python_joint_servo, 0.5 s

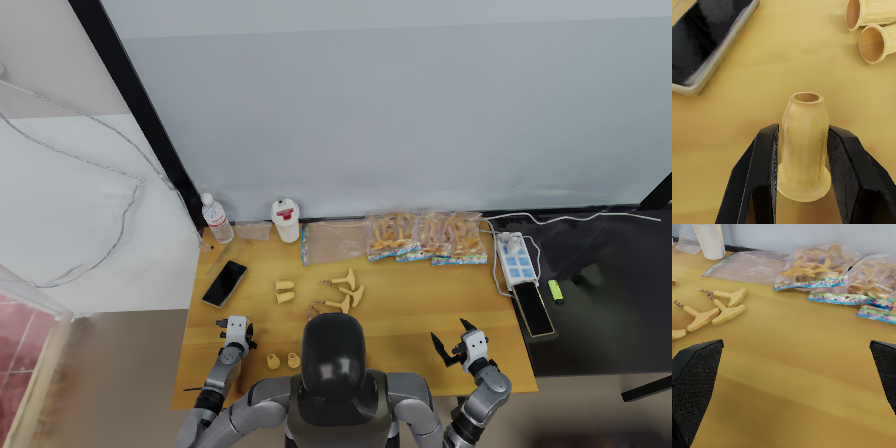R joints 22 -20 -67 -36 30 41 73, 170 -277 181, 89 38 -26, 39 -92 -2, 82. L joints 28 60 11 -29 -56 23 8, 246 266 63, 82 -4 -57, -10 -99 -8, 24. Camera -163 -10 1152, 57 1 -82, -2 -100 -2
right.servo_j([0.379, -0.341, -1.175, -0.632, 0.523, 0.721, 1.274])
right.gripper.move(0.082)
left.servo_j([0.485, 1.049, 0.200, -0.508, -0.979, 0.396, 0.135])
left.gripper.move(0.024)

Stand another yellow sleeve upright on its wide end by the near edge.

left.servo_j([0.697, 0.874, 0.222, -0.544, -0.815, 0.135, 0.049])
left.gripper.move(0.014)
